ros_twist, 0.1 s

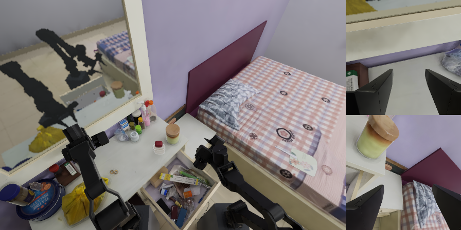R 318 -116 143, 87 28 -41, 49 -57 66, 64. L 309 456 189, 56 38 -73, 54 -84 -2, 42. Camera -97 46 885, 64 -1 -77, -2 -100 0

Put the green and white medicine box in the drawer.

right_twist: {linear: {x: 0.000, y: 0.000, z: 0.000}, angular: {x: 0.00, y: 0.00, z: 0.00}}
right_gripper: {position: 0.064}
left_twist: {linear: {x: -0.207, y: 0.205, z: -0.114}, angular: {x: -0.09, y: 0.15, z: 0.65}}
left_gripper: {position: 0.042}
